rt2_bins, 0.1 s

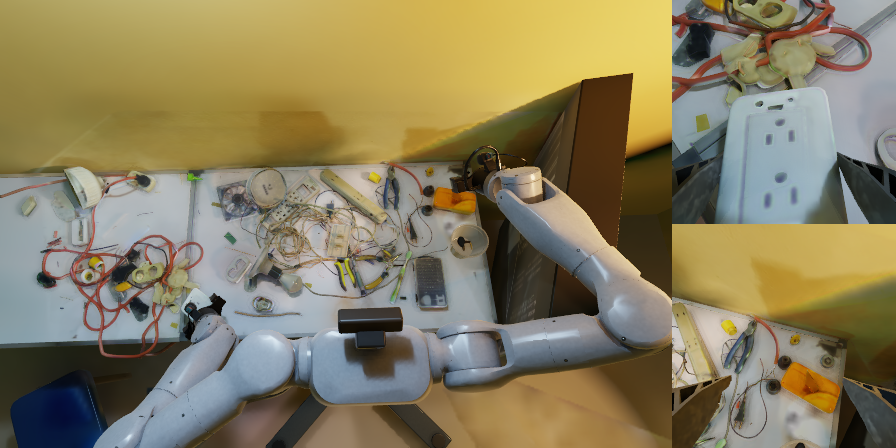R 459 -300 325, 55 15 -82, 25 -97 -1, 82. L 157 470 75, 38 44 -81, 77 -64 1, 81. Camera 7 51 1341, 31 0 -95, -3 -100 -2

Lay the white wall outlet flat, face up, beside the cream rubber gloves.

0 128 128 128 128 128 128 2 128 128 125 128 128 128 130
